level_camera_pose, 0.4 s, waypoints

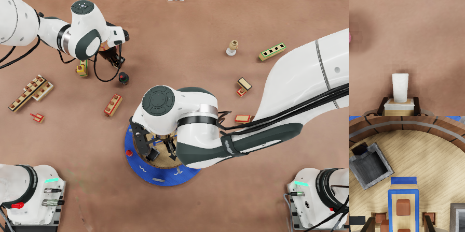R -32 738 168, 0 100 0, -35 0 94, 61. L -278 832 543, 3 100 5, 87 0 -49, 32. Camera 849, 0 95 32, 100 0 0
R492684292500600500465500594061 L430708386503600505587500451032

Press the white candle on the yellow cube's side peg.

R492683292500600500465500594066 L430704386503600505587500451000
